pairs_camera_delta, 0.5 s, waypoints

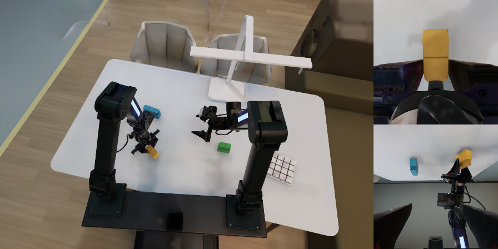R 43 -1 993, -86 2 51, -27 83 -49, 84. L -188 130 1117, 11 61 78, -69 61 -39, 31. Camera 1061, 2 -50 -86

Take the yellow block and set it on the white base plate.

R: position x=+0 y=+0 z=+0 rotation rx=-0.1 ry=+0.0 rz=+0.0 | L: position x=+1 y=-1 z=+0 rotation rx=+0.2 ry=-0.1 rz=+0.0 grip=-15
